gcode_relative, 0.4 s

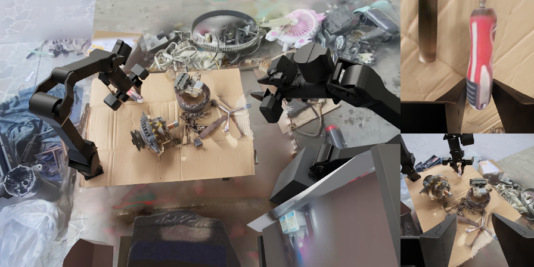R 131 -136 333, 36 70 -62, 89 -46 -1, 42. L 280 270 35, 3 -22 -97, 75 -64 17, 24. Camera -282 12 990, 39 1 -92, 1 -100 -1

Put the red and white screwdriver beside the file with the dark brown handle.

T1 G91 G1 X0.0 Y0.0 Z0.0 A0.0 B0.0 C0.0 S41.8
T2 G91 G1 X0.1 Y-0.8 Z-8.7 A0.1 B0.0 C-0.1 S0.0
